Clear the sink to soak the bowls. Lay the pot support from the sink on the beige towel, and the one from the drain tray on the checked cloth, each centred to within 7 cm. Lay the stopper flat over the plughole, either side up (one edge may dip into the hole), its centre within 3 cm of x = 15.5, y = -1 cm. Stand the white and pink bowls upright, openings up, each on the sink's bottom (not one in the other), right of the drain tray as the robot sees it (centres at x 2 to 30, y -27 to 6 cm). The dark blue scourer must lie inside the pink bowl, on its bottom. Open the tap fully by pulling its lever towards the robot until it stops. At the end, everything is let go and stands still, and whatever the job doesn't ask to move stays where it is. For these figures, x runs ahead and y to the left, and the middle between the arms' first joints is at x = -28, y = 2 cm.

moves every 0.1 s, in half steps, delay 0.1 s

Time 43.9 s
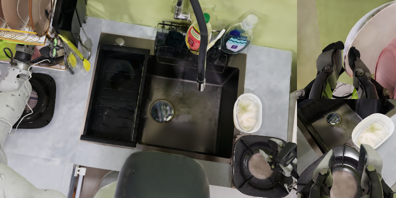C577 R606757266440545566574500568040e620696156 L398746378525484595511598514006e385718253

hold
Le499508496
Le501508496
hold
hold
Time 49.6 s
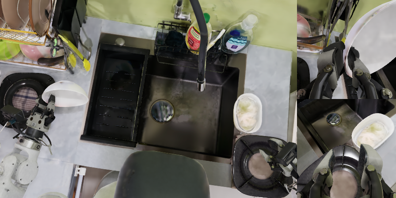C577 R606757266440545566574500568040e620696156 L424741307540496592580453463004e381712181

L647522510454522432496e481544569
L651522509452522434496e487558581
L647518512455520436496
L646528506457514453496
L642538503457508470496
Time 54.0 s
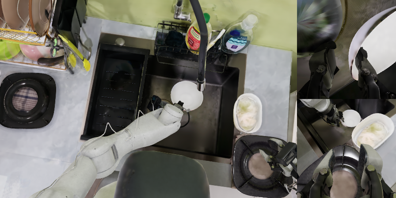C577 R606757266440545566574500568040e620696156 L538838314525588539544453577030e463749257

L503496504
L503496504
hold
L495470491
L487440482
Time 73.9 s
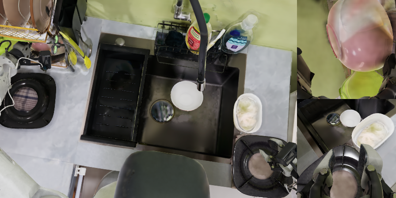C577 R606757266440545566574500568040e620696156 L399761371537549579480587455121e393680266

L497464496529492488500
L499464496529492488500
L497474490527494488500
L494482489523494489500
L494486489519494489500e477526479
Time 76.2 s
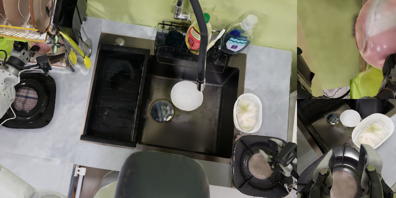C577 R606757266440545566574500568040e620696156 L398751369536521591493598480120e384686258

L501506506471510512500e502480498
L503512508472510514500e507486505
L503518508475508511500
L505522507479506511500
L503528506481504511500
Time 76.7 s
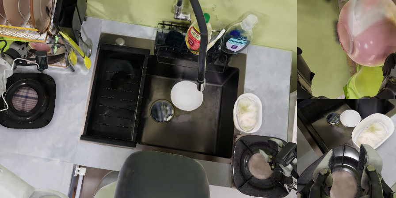C577 R606757266440545566574500568040e620696156 L399756370539548578480588456120e386682259

L502534502481502511500
L503530504485502508500
L503524506489500506500
L501518506495500505500
L503512506
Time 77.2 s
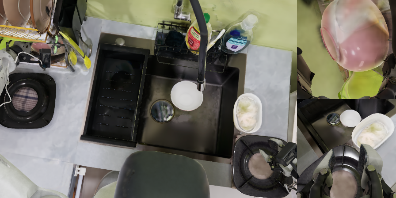C577 R606757266440545566574500568040e620696156 L400763371536561570473579445120e391682265

L503506508
L505506507
L505506505
L505506507
L500500500
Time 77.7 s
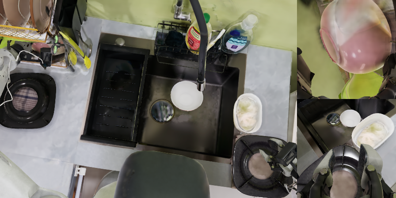C577 R606757266440545566574500568040e620696156 L400764373536561570472579445121e391682266

L500500500
L499500490
L497500490
L497500494e497498496
hold
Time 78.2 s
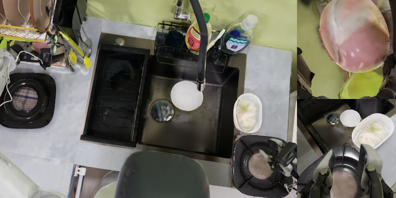C577 R606757266440545566574500568040e620696156 L400764372536562570472579445120e391682265

hold
L500500502
hold
L501500504
L501500506
L503500506
L505500505
L505500503
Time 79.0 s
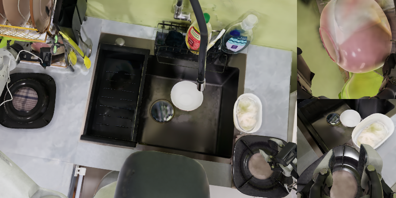C577 R606757266440545566574500568040e620696156 L400764373536562570472579445120e392682266

hold
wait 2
L502494500503500495500
L500488498509498493500
L497482496515496492500
L495476497517494492500
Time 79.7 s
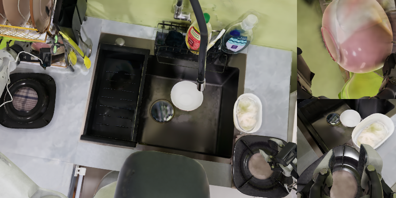C577 R606757266440545566574500568040e620696156 L400763373537558573475582448120e391683265

L493472495519494491500
L493472493521494491500
L493474491525494489500
L495472491527494488500
L495488493513494492500
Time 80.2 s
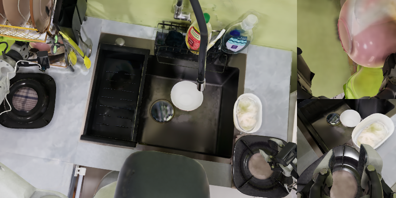C577 R606757266440545566574500568040e620696156 L398756371537539584484592464120e386684260

L497500496
hold
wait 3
L500510500489504506500
L504520501477508511500
L507514507478510513500
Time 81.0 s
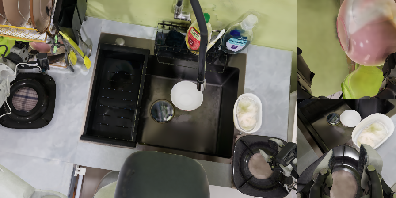C577 R606757266440545566574500568040e620696156 L398758369537542583484591461120e385684259

L507512507479508511500
L503512506483506510500
L503510508489504508500
L503510508489504508500
L503516504487502508500
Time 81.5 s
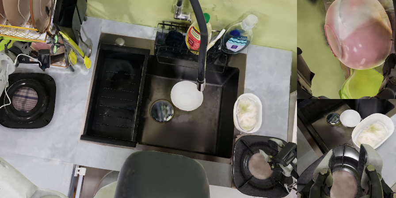C577 R606757266440545566574500568040e620696156 L399762371537558573475582448120e389682263

L503508504495502505500
hold
hold
hold
hold
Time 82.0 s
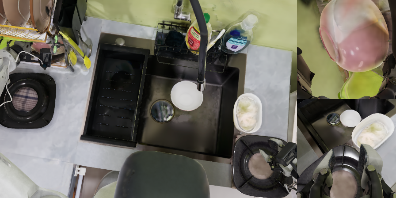C577 R606757266440545566574500568040e620696156 L400763372536561570472579445120e391682265

L501500504
L501502508
L501502508
L503502506
hold
L502500502
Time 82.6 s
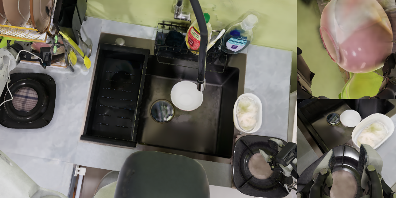C577 R606757266440545566574500568040e620696156 L400764373536561570472579446120e392683266

L503500504
L503500504
L505500503
L505500503
L503500504
L503500504
L505500503
L505500503
L503500504
L503500504
L505500503
L505500503
L505500503
L505500503
L503500504
L505500503
L505498505
L503494504502498498500
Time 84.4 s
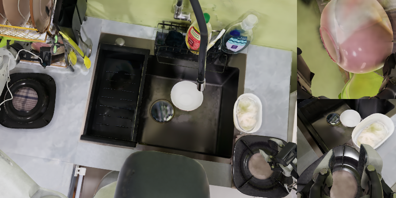C577 R606757266440545566574500568040e620696156 L400764373537561570472579445121e392683266

L503490504506498497500
L502484502509498495500
L502478500513496494500
L498470500519494491500
L498466498523494489500
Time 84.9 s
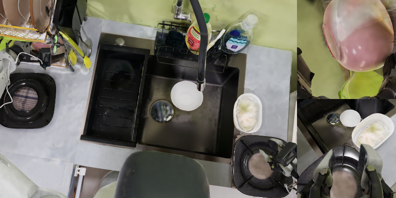C577 R606757266440545566574500568040e620696156 L399762372537556575476583450121e390683264

L498464498527494488500
L499464496529494488500
L500472502517496492500
L505482507508500497500
L505486507
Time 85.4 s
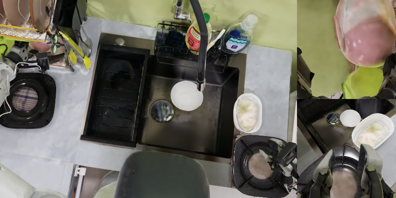C577 R606757266440545566574500568040e620696156 L397758370537540584485592463121e385685259

L505486507
L505486509
L505486509
L505484509
L505484507
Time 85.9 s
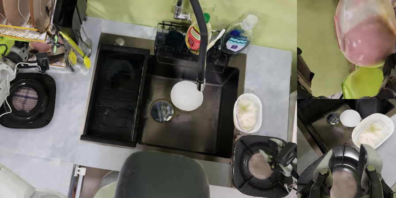C577 R606757266440545566574500568040e620696156 L397758370537540584485592463121e385685259

L505484507
L505486507
L505486507
L505486507
L505486507
L500474502515496494500
L497462494529492488500
L497460494533492487500
L499464496531492488500
L502472498523494489500
L497492494515496492500
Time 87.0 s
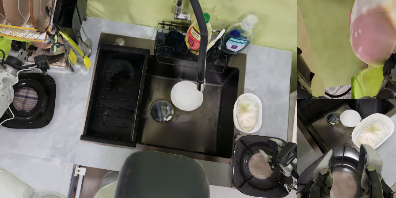C577 R606757266440545566574500568040e620696156 L397749369534515593495599486121e383688257

L498492502511496494500
L501494508508496497500e495520497
L503496506e495516495
L496502501
L496508499
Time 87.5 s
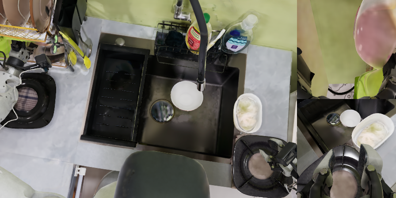C577 R606757266440545566574500568040e620696156 L397747369532505594499600495121e382691256

L496506499
L498506498
L500506498
L500504498
L500504498
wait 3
L495506509501496490474
L493510519501490478474
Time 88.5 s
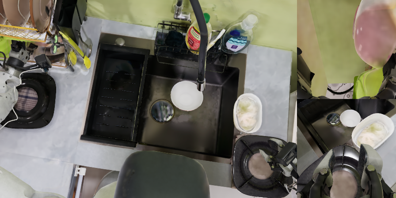C577 R606757266440545566574500568040e620696156 L396748369531506595501600494116e383692257

L501500522504488473460
L507490521509490475469
L509480523511492478461
L511476523514494482476e507530505
L511472523516494486474e507530505
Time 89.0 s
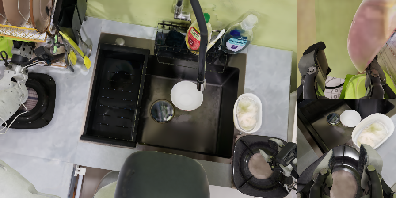C577 R606757266440545566574500568040e620696156 L396746375523494597522598501055e385698260

L507472523514494488484
L511480523515498492465
L513486520516500496473
L508498511508500499477
L503498504504500499490
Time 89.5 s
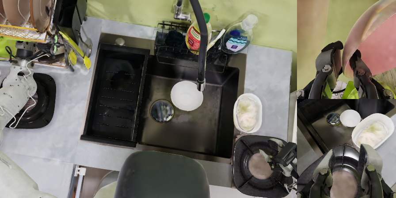C577 R606757266440545566574500568040e620696156 L399742379519481596529595513009e388704263

L500496500502500500493
L500496502502498500493
L500496502502498500493
L502496502
hold
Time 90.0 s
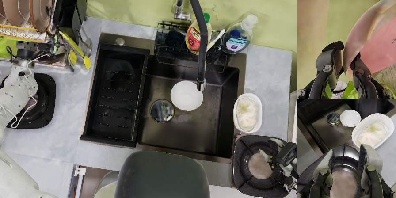C577 R606757266440545566574500568040e620696156 L398742380519480596529595514008e389705263

hold
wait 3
L501486494509502509493
L500474488517504520493
L493474477521502521493
L484474472523498517494
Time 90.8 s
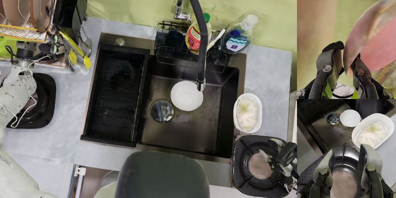C577 R606757266440545566574500568040e620696156 L401738378524474593521595522007e389707262

L470472460525494507494
L467474450524492501494
L471486435514492500494
L471494425506494499494
L477498422
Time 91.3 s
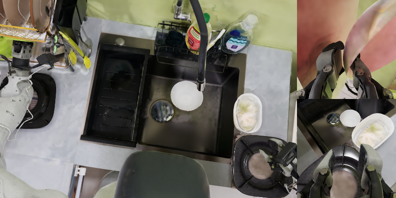C577 R606757266440545566574500568040e620696156 L398732366524459588514591539007e383720247

L483502424
L485504421
L487504421e481506418
L485502423497502496494e483500422
L481498424497502492494
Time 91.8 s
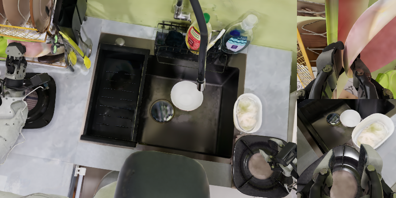C577 R606757266440545566574500568040e620696156 L394732347523458588515591539007e376720228

L486492425495506493494
L490488427493508491494
L494488424490510489494
L497492420486512488494e501478407
L500496413484514488494e518502382
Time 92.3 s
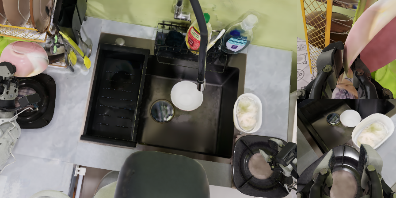C577 R606757266440545566574500568040e620696156 L391728329524461589526591533007e373713211

L491492408484512486494
L495494446491506493494
L500498482e509502477
L506500499e505508493
L504496501
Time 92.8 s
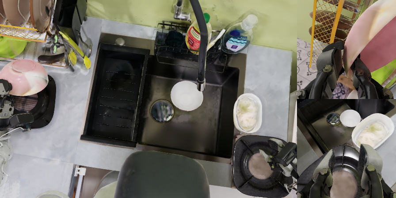C577 R606757266440545566574500568040e620696156 L389728315527467590534591523007e376713192

L506498501
L504498501
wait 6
L525508490483512468494
L550518483465522436494
L561522475460524427494
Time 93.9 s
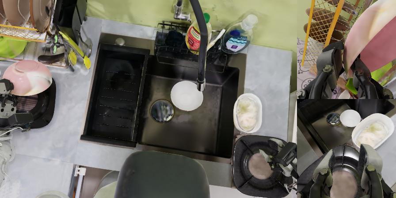C577 R606757266440545566574500568040e620696156 L393728315527470591550586513007e377713190

L561520473460524427494
L563520473460526427494
L561520475462524427494
L564520479460522427494e516502472
L568520481458524427494e513504478
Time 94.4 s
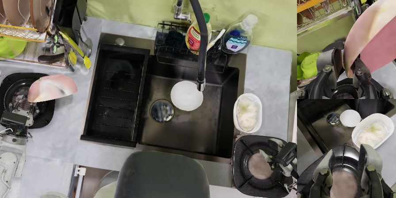C577 R606757266440545566574500568040e620696156 L407734311533485593591530473007e380711182

L581516489458522427494
L595518499456518429494
L618518508452518430494
L629514514452518430494
L636510518452518430494
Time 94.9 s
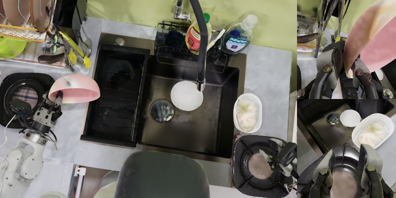C577 R606757266440545566574500568040e620696156 L430741311542499591580453462007e380714185

L636512520450516430494e489554582
L636510520452518430494e502568587
L636506522454518430494
L635518516452518442494
L641524509453520452494
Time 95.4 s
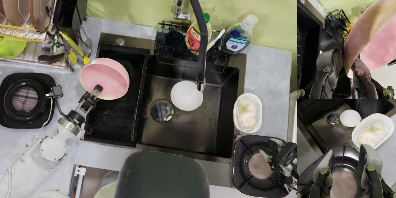C577 R606757266440545566574500568040e620696156 L464747316557509582528405490007e379728206

L640538491459524479494
L634550475464530503494e560572570
L628558460470536520494e557554577
L621562455476536530494
L619564453479538537494
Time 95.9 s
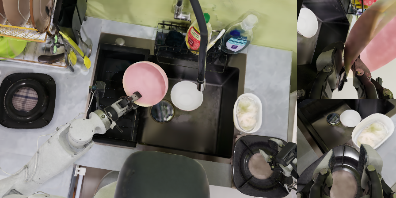C577 R606757266440545566574500568040e620696156 L497761310574534558528406520007e393746226

L620566451479540539494
L620566451479540539494
L620566449477540539494
L613572452479538539494
L596584465486538542494
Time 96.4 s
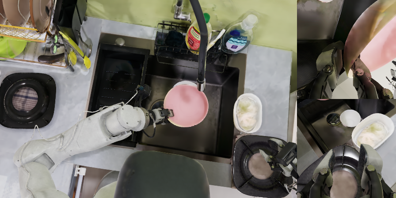C577 R606757266440545566574500568040e620696156 L526778297570569520565427523007e414746256

L573602470489532536494
L551614475490524528494
L523626479491516521494e576482524
L509626481492512515494e562492512
L496628486494510515494
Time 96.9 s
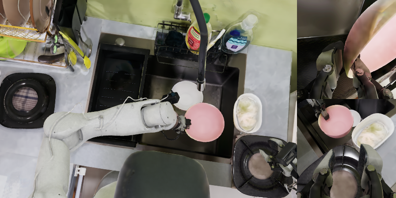C577 R606757266440545566574500568040e620696156 L541805290553585497584448512007e437735275

L496628484496508513494
L498604486497506508494
L496584486497504506494
L497562494
L497554492
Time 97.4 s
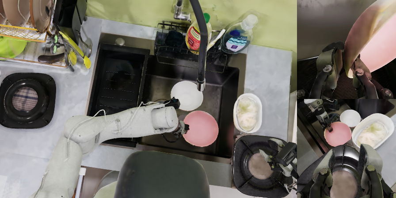C577 R606757266440545566574500568040e620696156 L542829289547588493588454508007e449738272

L497532492
L499512492
L501504494
L501502494
L501502494
L501502494
L501502494
L499502496
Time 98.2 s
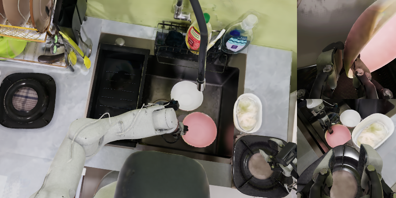C577 R606757266440545566574500568040e620696156 L541834288546588492589455508007e452739271

hold
hold
hold
L500500500500500500532
L500500500500500500532
L500500500500500500524
